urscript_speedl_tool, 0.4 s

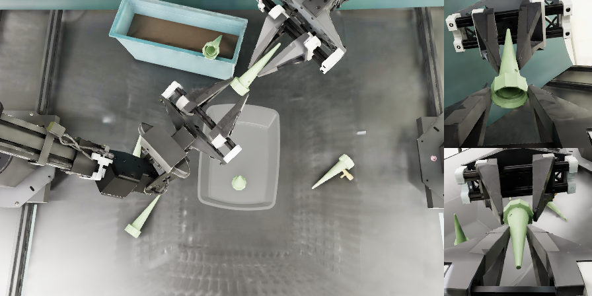R 45 463 245, -73 31 -61, -66 -7 75, 13. L 7 485 213, 72 -25 64, 69 16 -71, 28. Camera 686, -3 97 24, 100 3 0

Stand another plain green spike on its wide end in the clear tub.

speedl(in_tool([0.000, 0.000, 0.000, 0.00, 0.00, 0.00]), a=5) # right
rq_move(255) # right
speedl(in_tool([0.000, 0.000, 0.000, 0.00, 0.00, 0.00]), a=5) # left
rq_move(90) # left
